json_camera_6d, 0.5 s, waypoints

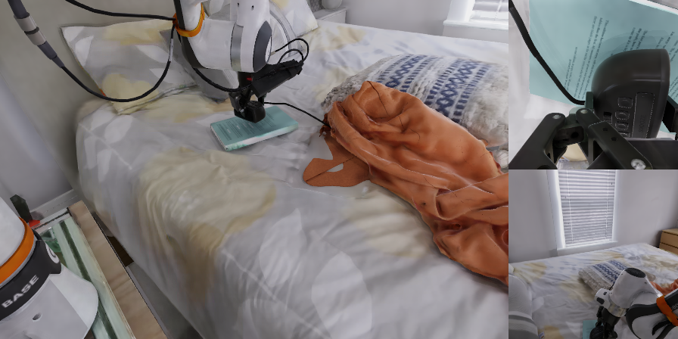R -6 -183 910, 2 54 84, -77 54 -33, 63. Camera 489, -12 -79 -61
{"arm": {"position": [-0.006, -0.183, 0.910], "rotation": [0.636, 0.644, -0.426, -0.772, 0.542, -0.333], "gripper": 0.063}}

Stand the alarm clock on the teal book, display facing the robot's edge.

{"arm": {"position": [-0.007, -0.158, 0.928], "rotation": [0.641, 0.642, -0.421, -0.767, 0.559, -0.316], "gripper": 0.023}}
